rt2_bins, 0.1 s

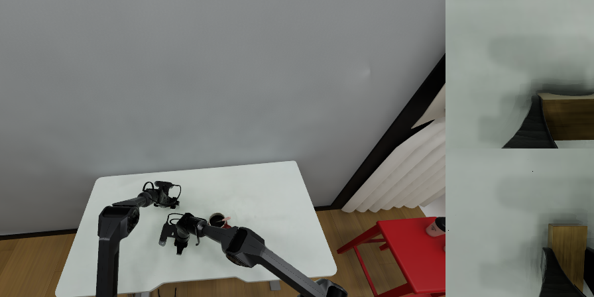R 299 165 17, 4 25 -97, 99 -17 -1, 27. L 494 235 21, 34 -8 -94, -23 -97 0, 58. Camera -45 -29 1039, 65 -3 -76, -8 -100 -3

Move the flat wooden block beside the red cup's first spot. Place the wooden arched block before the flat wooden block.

0 128 128 128 128 128 128 218 128 128 128 128 128 128 138
